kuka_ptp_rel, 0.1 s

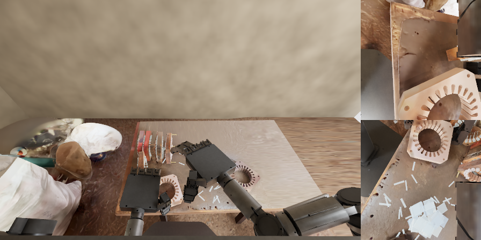R joints 141 -79 -25 97 -42 -72 -68, 308 -42 166, -13 14 -98, -96 25 17, 161, tips -100 2 163, -213 -171 120, -191 -196 121, -52 -80 41, -34 -101 42. L joints -100 -102 3 46 -105 84 -114, 290 105 52, -1 1 -100, 77 63 0, 97, tips -103 2 160, -159 143 139, -128 155 145, -47 84 40, -29 104 40. Torso joints 11. Base. Camera 33 -1 758, 72 0 -70, 0 -100 1

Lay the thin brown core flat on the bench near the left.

R: GRIP(160.7)
L: PTP_REL {A1 0.13, A2 0.37, A3 -0.12, A4 0.27, A5 -0.01, A6 0.03, A7 1.36}
L: GRIP(79.6)
